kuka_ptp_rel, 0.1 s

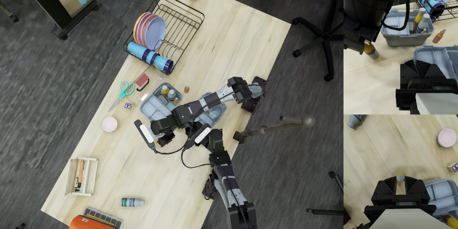R joints 50 129 115 -44 -5 -8, 356 208 111, 27 47 -84, 87 -49 0, 25. L joints -52 52 14 3 -28 -18, 243 76 91, 81 -28 -51, -33 -94 0, 5. Camera 239 257 1244, 9 -16 -98, -90 -45 -1

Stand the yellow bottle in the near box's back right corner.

R: PTP_REL {A1 -0.15, A2 -1.42, A3 1.74, A4 -2.87, A5 0.21, A6 0.51}
R: GRIP(0.0)
L: GRIP(0.0)
